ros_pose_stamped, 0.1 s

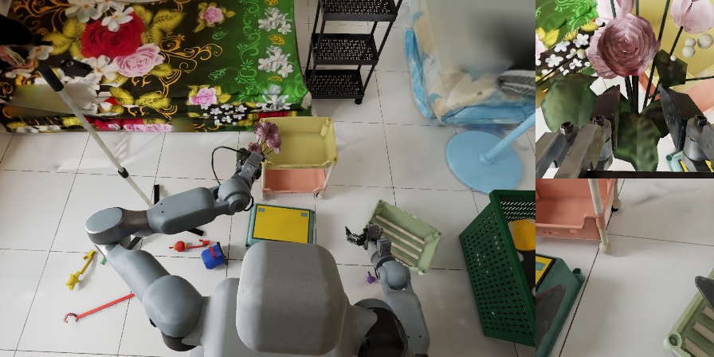R 429 -329 241, 79 21 -57, 26 -97 0, 101. L 580 101 458, 79 -13 -61, -35 -89 -27, 32. Camera -48 40 1535, 45 1 -89, 6 -100 2
right_pose: {position: {x: 0.4288, y: -0.3294, z: 0.2414}, orientation: {x: -0.879, y: -0.115, z: -0.460, w: 0.060}}
right_gripper: {position: 0.1014}
left_pose: {position: {x: 0.5801, y: 0.1011, z: 0.4578}, orientation: {x: -0.867, y: 0.226, z: -0.442, w: 0.042}}
left_gripper: {position: 0.0317}

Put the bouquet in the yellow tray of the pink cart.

left_pose: {position: {x: 0.5894, y: 0.0921, z: 0.4597}, orientation: {x: -0.863, y: 0.243, z: -0.442, w: 0.032}}
left_gripper: {position: 0.0000}
